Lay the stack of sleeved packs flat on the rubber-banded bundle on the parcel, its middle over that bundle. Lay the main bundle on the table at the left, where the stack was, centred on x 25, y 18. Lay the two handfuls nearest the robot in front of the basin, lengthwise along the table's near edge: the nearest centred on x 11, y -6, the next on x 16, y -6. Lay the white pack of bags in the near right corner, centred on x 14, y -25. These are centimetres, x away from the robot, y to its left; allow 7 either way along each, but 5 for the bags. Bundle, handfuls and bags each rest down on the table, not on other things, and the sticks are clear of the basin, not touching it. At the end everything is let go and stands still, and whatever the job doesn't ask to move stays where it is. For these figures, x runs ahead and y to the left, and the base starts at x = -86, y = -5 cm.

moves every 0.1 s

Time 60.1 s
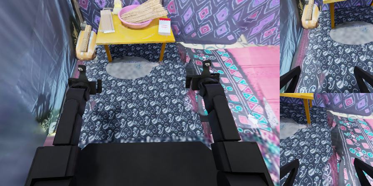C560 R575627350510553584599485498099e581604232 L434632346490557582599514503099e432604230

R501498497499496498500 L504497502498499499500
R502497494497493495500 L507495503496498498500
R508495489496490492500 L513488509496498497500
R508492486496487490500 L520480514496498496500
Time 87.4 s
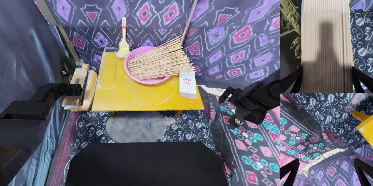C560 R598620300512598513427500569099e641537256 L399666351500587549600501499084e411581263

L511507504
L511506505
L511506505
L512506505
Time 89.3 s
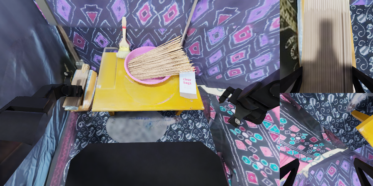C560 R598620300512598513427500569099e641537256 L400668351501588547600500497084e412579267

L517486507503502500500
L516491506503501500500
L514492507503501499500
L513497507503501499500
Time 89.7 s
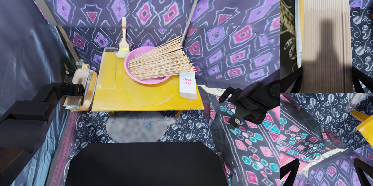C560 R598620300512598513427500569099e641537256 L402666351500588548600502497084e412582263

L513502505
L514507502
L515507501
L513508500
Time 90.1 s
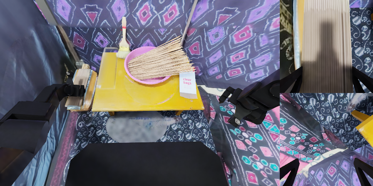C560 R598620300512598513427500569099e641537256 L403667351501587549600501498084e412582263

L511507503
L511506503
L512503505
L512500506
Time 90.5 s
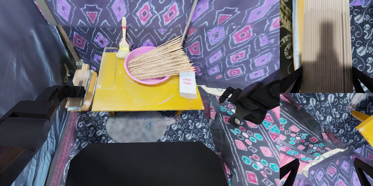C560 R598620300512598513427500569099e641537256 L402669350500587549600501498084e413582265

L513499506
L513499506
L513499506
L513499505
L513499506
L513499506
L513500505
L513499506
L513499506
L513499506
L513499506
L513499506500502499516
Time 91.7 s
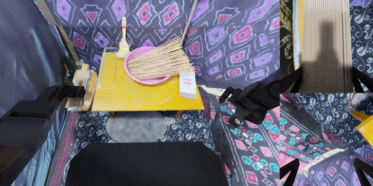C560 R598620300512598513427500569099e641537256 L403669351500587549600501498087e413582265

L513499506500502499516
L511499504501502499511
L507502501
L506502500
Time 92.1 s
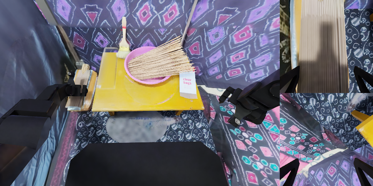C560 R598620300512598513427500569099e641537256 L404668352501587550600500497099e413582265

L505503498
L504494496
L503486493
L502473493
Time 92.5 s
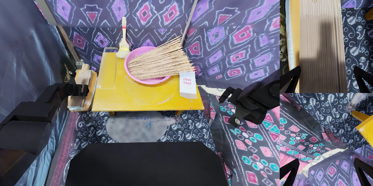C560 R598620300512598513427500569099e641537256 L407666350503588548600499495099e413584261

L493466490
L494455492504500501500
L501449494504500501500
L511445495504501501500
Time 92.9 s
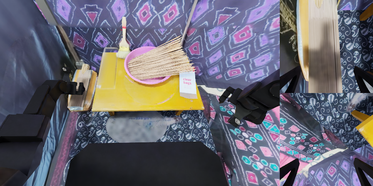C560 R598620300512598513427500569099e641537256 L407652346502589546600500496099e410588248

L516443495504501501500
L520442496506501500500
L523443496506500500500
L531452494506500500500
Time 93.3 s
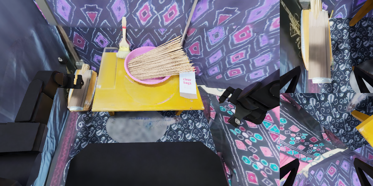C560 R598620300512598513427500569099e641537256 L414632343500587549600501498099e411591241

L541459495508500499500
L547473493508500499500
L546482493508501499500
L541487492506500499500
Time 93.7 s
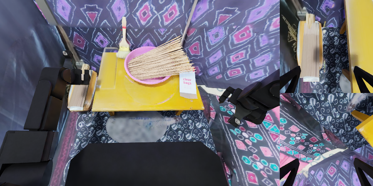C560 R598620300512598513427500569099e641537256 L428621343499582557600502500099e417595238

L540489492506500499500
L538491493506501498500
L533493493505501499500
L525495494503500500500
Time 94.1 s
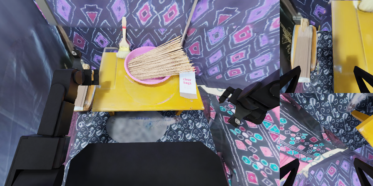C560 R598620300512598513427500569099e641537256 L439618341498578563600502501099e424599236

L519497495
L515498495502500499500
L513498495
L516499494502500499500
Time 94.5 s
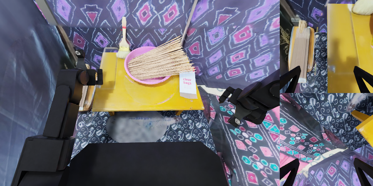C560 R598620300512598513427500569099e641537256 L443616341498576565600501502099e427600236

L515498495
L513499494
L513499495501500499500
L513499495
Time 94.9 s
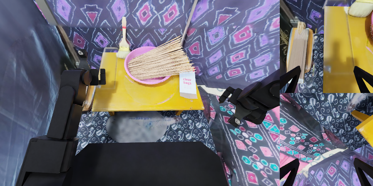C560 R598620300512598513427500569099e641537256 L446615341498575566600501502099e429601236

L512500495
L508500495
L505500496
L505501496
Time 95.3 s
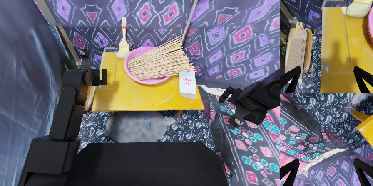C560 R598620300512598513427500569099e641537256 L448615341498575566600501502099e430601236

L505501496
L504501496
L505501496
L505501496
L505501496
L505501496
L505501496
L504501497
L502500499
